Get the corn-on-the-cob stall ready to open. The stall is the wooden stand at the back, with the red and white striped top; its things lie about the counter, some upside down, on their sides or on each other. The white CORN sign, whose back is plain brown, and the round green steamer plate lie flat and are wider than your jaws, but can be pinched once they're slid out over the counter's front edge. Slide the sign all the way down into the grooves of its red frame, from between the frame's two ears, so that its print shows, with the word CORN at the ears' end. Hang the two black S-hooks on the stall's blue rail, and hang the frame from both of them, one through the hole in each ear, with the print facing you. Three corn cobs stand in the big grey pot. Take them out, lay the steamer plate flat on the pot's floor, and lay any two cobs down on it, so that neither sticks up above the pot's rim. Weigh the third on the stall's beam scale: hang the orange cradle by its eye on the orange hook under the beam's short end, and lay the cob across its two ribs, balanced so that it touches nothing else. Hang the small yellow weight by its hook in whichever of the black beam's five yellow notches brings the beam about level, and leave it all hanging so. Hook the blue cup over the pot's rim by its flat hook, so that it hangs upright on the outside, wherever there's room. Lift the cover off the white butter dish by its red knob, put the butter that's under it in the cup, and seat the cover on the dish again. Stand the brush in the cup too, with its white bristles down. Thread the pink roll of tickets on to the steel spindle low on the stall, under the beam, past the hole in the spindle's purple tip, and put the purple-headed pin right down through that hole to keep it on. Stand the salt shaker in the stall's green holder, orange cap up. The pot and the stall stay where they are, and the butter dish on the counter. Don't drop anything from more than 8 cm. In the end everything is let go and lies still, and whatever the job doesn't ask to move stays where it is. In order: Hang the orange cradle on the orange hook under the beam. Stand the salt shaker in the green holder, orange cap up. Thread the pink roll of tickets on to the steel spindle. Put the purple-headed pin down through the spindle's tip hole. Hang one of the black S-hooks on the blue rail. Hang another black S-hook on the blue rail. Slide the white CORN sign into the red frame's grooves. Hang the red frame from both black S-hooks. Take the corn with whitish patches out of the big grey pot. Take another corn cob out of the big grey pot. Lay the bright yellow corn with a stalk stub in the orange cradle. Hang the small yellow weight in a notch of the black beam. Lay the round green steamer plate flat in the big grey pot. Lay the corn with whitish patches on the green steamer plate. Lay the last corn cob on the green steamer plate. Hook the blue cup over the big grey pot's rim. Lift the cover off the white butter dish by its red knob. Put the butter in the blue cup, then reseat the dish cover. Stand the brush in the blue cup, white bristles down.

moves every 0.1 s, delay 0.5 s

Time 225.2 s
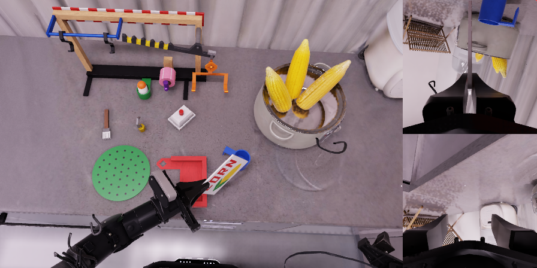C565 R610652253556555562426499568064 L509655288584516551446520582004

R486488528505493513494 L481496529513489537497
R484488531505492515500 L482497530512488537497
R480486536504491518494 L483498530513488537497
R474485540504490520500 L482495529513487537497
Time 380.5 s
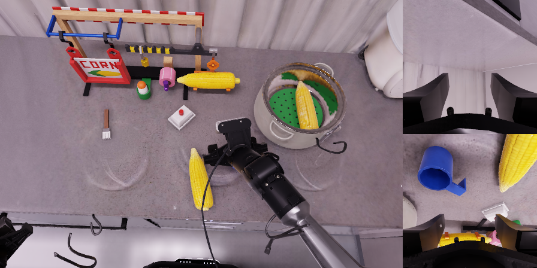C565 R518667315478580556403491475075 L390651264449556565421498439052

R486513485495501504500
R491510492497501503500
R493508497
R494508498
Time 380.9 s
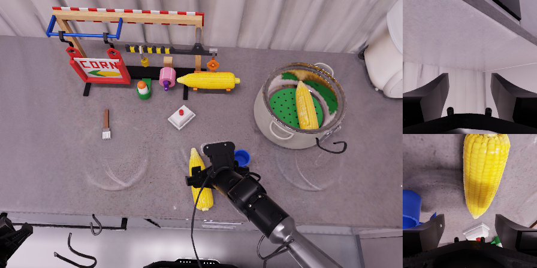C565 R506676300470582548405479477075 L390651264449556565421498439052

R494508499
R495508499
R496508499
R497508499
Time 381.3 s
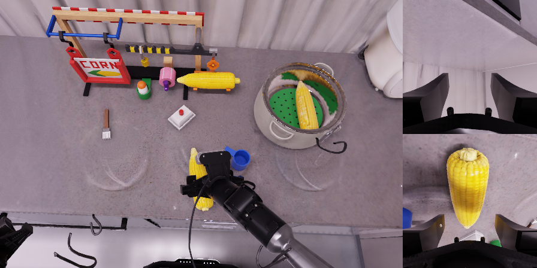C565 R504677297468582547406475478075 L390651264449556565421498439052

R498506499
R499503500
hold
hold
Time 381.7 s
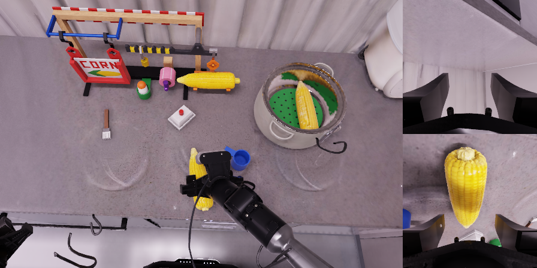C565 R504678297467582547406474479075 L390651264449556565421498439052

hold
hold
R500508501
R499515501
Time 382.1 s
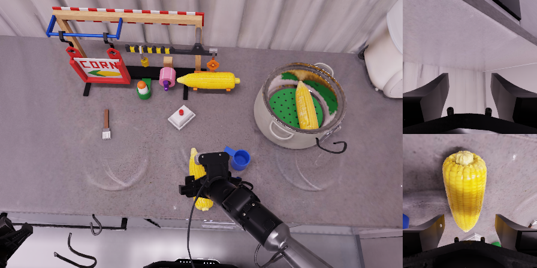C565 R503679297467583546406474479075 L390651264449556565421498439052

R499518501
R499517501
R500512502
R500509502
R500508501
R500508501
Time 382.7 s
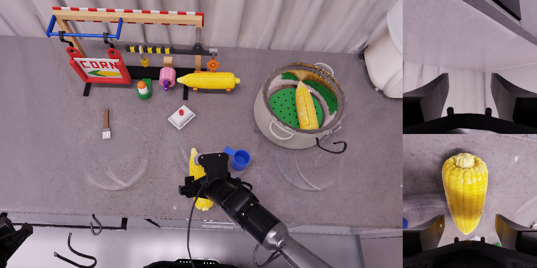C565 R503682297467583546406473480075 L390651264449556565421498439052

R501508501
R501507501
R501507501
R501504501
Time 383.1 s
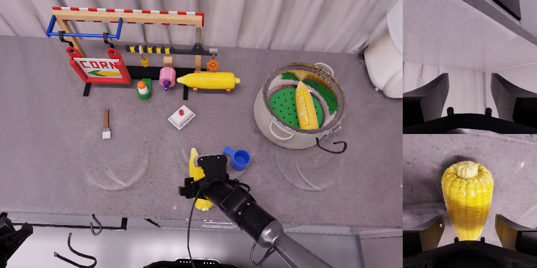C565 R502687297467583545406473480075 L390651264449556565421498439052

R501502501
hold
hold
R501501500501499499460
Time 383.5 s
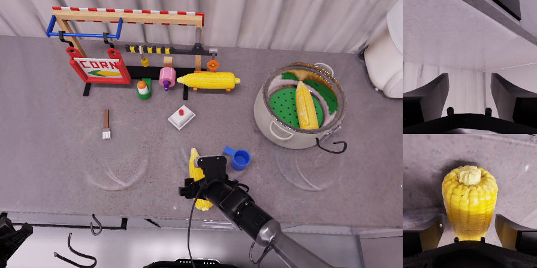C565 R502689297467583545406473480075 L390651264449556565421498439052

R501501500501500499460
R501500500500500499460
R501500500500500499460
R501500499500500499460
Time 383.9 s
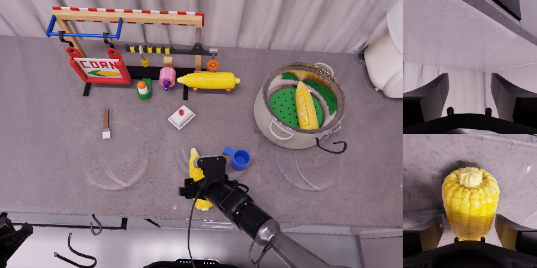C565 R502690297467582546406473480075 L390651264449556565421498439052

R500500499500500500460
hold
hold
hold
